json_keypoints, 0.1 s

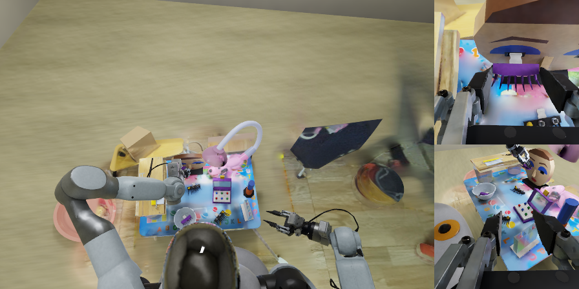R 251 -239 229, 43 82 -37, 89 -46 0, 37. L 547 140 100, 62 1 -79, 1 -100 0, 55. Camera 42 -32 1288, 47 -2 -88, -7 -100 -1
{"right": {"points": [199.0, -337.6, 273.9, 225.5, -225.7, 229.3, 275.9, -252.0, 229.4]}, "left": {"points": [473.2, 139.6, 194.0, 547.4, 102.6, 99.4, 546.9, 177.8, 99.6]}}

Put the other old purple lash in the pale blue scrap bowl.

{"right": {"points": [199.1, -337.4, 273.9, 226.1, -225.8, 229.4, 275.4, -251.6, 229.4]}, "left": {"points": [470.4, 139.5, 194.4, 544.0, 104.4, 99.3, 543.5, 176.6, 99.7]}}
